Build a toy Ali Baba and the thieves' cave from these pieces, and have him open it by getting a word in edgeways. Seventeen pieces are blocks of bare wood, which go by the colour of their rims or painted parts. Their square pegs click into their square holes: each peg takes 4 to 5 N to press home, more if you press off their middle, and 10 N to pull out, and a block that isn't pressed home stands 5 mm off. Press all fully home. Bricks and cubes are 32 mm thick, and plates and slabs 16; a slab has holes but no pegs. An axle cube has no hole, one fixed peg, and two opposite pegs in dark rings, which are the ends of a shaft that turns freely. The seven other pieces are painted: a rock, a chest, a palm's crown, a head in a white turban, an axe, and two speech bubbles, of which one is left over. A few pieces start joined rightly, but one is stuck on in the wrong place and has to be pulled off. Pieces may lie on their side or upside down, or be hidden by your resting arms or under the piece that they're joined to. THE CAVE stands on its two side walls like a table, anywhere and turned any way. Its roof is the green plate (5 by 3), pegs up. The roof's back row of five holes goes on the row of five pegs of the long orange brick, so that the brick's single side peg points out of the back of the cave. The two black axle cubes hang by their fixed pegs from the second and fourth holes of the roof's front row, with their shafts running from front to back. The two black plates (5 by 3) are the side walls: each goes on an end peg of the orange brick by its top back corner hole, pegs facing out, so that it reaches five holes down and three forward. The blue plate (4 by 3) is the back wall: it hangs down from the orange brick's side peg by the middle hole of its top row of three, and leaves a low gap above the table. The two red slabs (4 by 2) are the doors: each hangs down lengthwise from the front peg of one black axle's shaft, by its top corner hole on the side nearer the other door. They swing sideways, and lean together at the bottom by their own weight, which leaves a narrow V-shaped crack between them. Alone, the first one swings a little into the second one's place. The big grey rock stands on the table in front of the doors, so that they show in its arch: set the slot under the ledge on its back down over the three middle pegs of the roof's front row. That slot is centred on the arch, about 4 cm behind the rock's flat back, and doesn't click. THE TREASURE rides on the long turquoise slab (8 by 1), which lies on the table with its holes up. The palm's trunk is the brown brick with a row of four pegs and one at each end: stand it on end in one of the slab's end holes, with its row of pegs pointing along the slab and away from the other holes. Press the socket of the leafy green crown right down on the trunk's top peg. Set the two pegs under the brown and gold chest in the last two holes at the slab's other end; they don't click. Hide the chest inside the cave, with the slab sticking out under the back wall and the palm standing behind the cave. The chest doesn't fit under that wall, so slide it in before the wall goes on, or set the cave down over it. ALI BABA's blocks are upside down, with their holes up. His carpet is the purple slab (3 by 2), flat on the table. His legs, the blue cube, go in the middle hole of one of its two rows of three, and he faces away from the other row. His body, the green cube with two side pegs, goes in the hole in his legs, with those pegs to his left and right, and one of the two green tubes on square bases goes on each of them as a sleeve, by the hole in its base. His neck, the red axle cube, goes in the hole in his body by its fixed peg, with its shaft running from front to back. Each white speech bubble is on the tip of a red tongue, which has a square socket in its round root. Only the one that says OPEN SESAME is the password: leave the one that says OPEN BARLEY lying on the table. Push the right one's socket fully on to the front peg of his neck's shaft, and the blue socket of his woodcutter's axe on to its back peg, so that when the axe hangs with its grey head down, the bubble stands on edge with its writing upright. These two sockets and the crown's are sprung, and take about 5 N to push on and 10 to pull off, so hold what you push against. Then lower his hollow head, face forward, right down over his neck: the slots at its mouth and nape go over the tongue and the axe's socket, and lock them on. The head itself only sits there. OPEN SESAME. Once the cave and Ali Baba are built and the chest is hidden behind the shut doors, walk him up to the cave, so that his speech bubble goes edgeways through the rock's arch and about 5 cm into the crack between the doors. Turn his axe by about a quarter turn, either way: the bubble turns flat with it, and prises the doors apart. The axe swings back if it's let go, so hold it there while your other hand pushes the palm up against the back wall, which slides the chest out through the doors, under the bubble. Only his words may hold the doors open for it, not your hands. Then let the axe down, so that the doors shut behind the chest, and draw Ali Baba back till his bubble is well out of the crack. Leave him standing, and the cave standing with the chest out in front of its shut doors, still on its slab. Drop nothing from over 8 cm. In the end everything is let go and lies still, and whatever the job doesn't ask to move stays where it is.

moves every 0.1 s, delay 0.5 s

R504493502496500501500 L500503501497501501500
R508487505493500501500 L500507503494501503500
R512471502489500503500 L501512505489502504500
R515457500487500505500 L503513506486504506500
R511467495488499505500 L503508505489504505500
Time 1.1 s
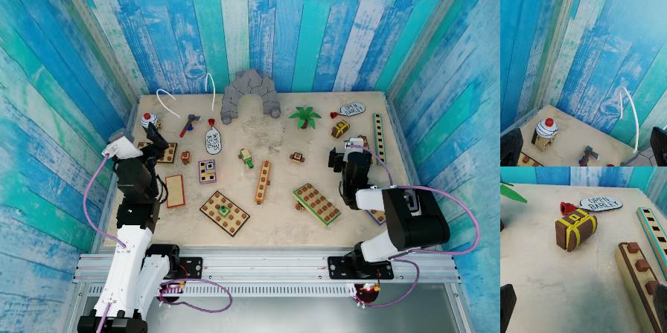C560 R584712388519534592598487485091 L417652367470497595589464527091

R507478482484499505500 L503503503490504505500
R505490471481498506500 L503502502489505505500
R507481466481499507500 L502503502488505506500
R506477474487500506500 L502501501490504505500
R502478471488500506500 L503505500489505505500
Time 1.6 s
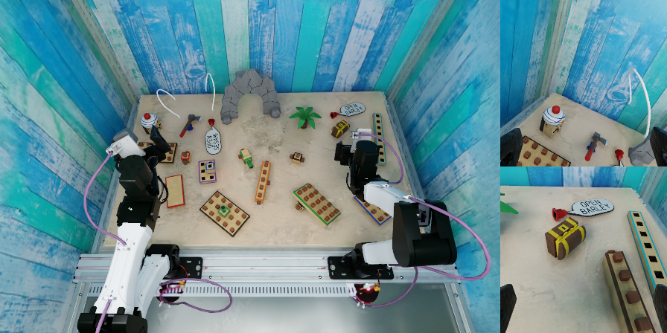C560 R589699390520541589598488484091 L417659369471508595590470530091

R500484465487500507500 L504507500487506505500
R501481462488500507500 L503507499486506505500
R501474459490501508500 L503510497483508504500
R498474457490501508500 L504514495481508504500
R497483466492501507500 L504510495485507503500
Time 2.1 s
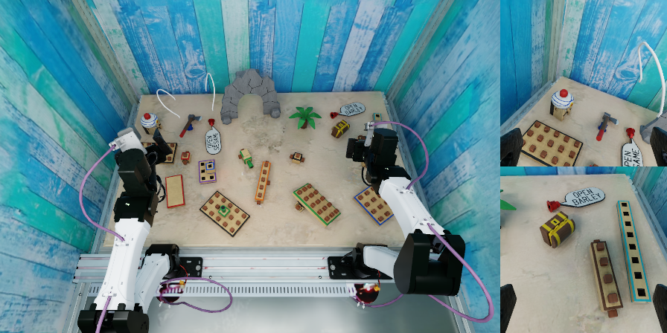C560 R592692382517557581599490486091 L417663369473521594593479531091

R496487467492501506500 L506512492484509503500
R496490469493501506500 L505513490482509503500
R497489475495501505500 L504507492486508502500
R497486479498501505500 L506507490486508501500
R496487482498501504500 L506509488485508501500
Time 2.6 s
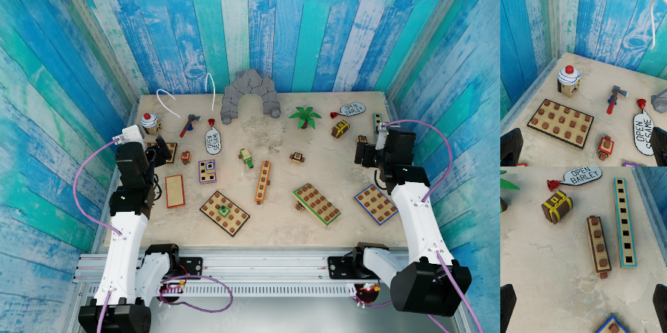C560 R593685370515566574599494486091 L417669368476538590595489530091

R497488486499501504500 L505504490489507501500
R497488491500501503500 L505502490490507500500
R498490495501501503500 L504503490490506500500
R498490497502501502500 L504501491491506499500
R499489498503501502500 L504499491492506499500
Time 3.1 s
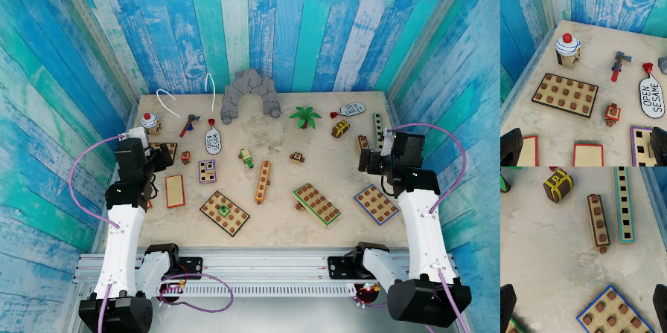C560 R593683361512572568599496486091 L418676365481555581597497524091

R499489498503501502500 L505499491493505499500
R499489498503501502500 L505498492494505499500
R499489498503501502500 L505497493495505499500
R499489498503501502500 L504497494495505499500
R499489498503501502500 L503494496497504499500
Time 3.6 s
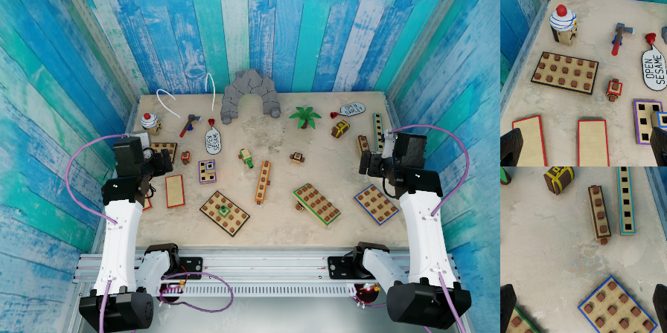C560 R592683358511574566599497486091 L418679362485566574598501519091

R499489498503501502500 L503493498499503499500
R499489498503501502500 L503492500
R499490499503501501500 L502491500
R499493500 L502491501
R500497500 L502491501
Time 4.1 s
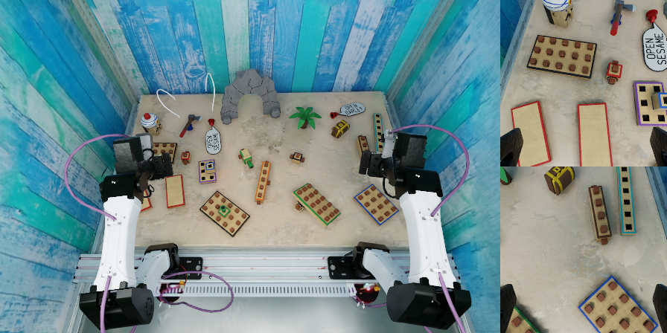C560 R592683358511574566599497487091 L419682359488574567599502515091

L502491501
L502490501
L502490501
L502490501
L502490501
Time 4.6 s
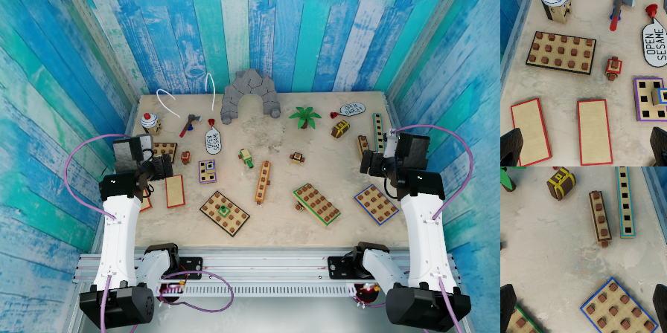C560 R592680358511573568599499486091 L419683359489574566599502515091

L502490501
L502492501
L501495500
L501495500
L501495501
L501495501
L501495501
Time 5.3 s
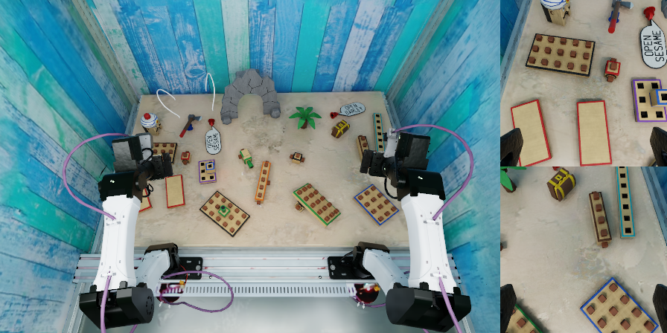C560 R592680358511572568599499486091 L420682359489574567599502514091

L501495501
L501495501
L501495500
L501497500
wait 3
R495493506500499500460 L504499500498499497500
R490485512500498499460 L507498501496499494500
R482481520501497497471 L512500502493498490500
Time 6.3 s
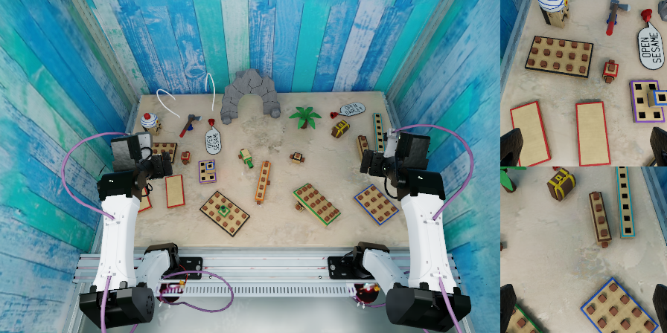C560 R592680358511572568599499486091 L420681359490573567599501514091

R474484524501496496491 L515504502491497487500
R480491519501499496500 L515509500490497487500
R480496519501501495500 L517512497489496487500
R477498519503501494500 L518513495489496487500
R470497524504500494500 L520512496488495486500
R480496520505502495500 L516511497490496488500
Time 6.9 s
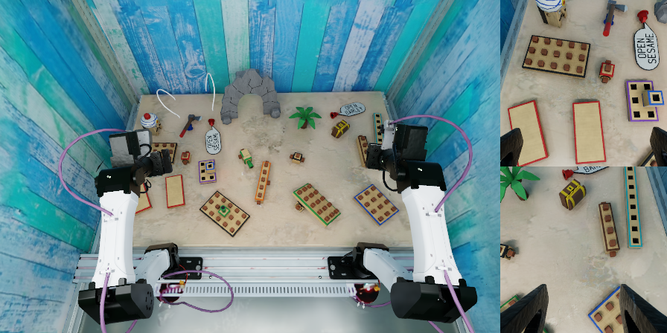C560 R586674364506571570600500492043 L421679360493576564599496515091

R480495520507502495500 L516513496489495489500
R476496519508502496500 L517514494489495488500
R466497521509500496500 L519515494487494488500
R475497518508501496500 L516513494489495490500
R475497516509502497500 L517513494488495490500
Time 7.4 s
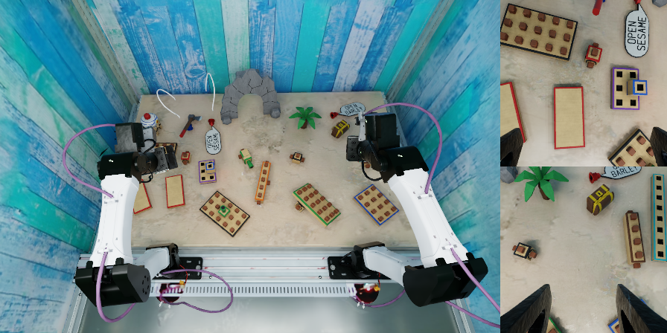C560 R573675370504573568600496499043 L426683361502585553597485519091

R472497514510502497500 L517514493487494489500
R463501513510501497500 L519515492485493489500
R472502512508502497500 L516513492487494491500
R474504509508502498500 L517513490487494491500
R472504506509502498500 L517514490486493491500
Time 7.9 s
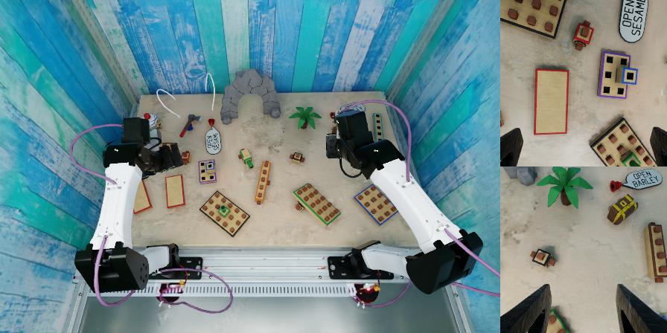C560 R561677374503571571600493503043 L430687360509590543594478525091

R463507503509501498500 L519517489484493490500
R472509503507502497500 L516514490486494492500
R474513501507502497500 L516514488486493492500
R474512498508502498500 L517513487485493492500
R466515494508501498500 L519516487482492492500
